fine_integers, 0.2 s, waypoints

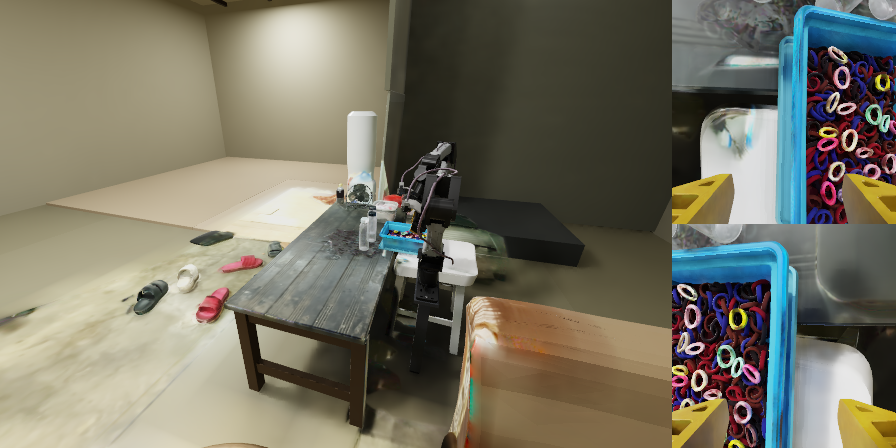R 112 -109 557, 37 27 -89, 0 -96 -29, 51. L 78 115 568, 51 -27 -82, -2 -95 30, 50. Camera 46 1212 1025, 29 -87 -39, -95 -32 0
11178,-10867,55744,-28014,820,-5396,5106,7807,11493,56788,27378,917,7559,5034

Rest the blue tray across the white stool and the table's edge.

11927,-11271,60249,-27474,948,-6031,5106,7872,12010,60396,27207,921,7223,5080
